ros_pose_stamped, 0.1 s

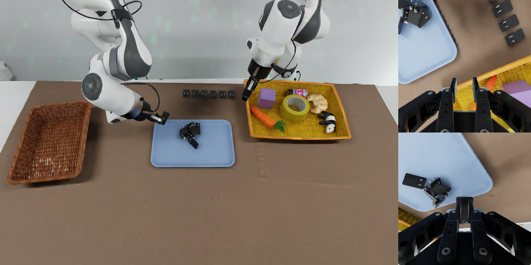R 416 -164 91, -34 41 -85, -60 -79 -15, 15. L 348 162 153, 2 -17 -98, -89 45 -10, 28. Camera 1033 -45 868, -58 3 -81, 2 100 2
right_pose: {position: {x: 0.4156, y: -0.1644, z: 0.0913}, orientation: {x: -0.917, y: 0.286, z: 0.232, w: 0.153}}
right_gripper: {position: 0.0145}
left_pose: {position: {x: 0.3483, y: 0.1622, z: 0.1532}, orientation: {x: 0.518, y: -0.851, z: 0.080, w: 0.037}}
left_gripper: {position: 0.0282}

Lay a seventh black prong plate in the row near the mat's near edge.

right_pose: {position: {x: 0.4064, y: -0.1745, z: 0.0961}, orientation: {x: -0.905, y: 0.325, z: 0.231, w: 0.152}}
right_gripper: {position: 0.0000}
left_pose: {position: {x: 0.3483, y: 0.1623, z: 0.1532}, orientation: {x: 0.518, y: -0.851, z: 0.080, w: 0.037}}
left_gripper: {position: 0.0274}
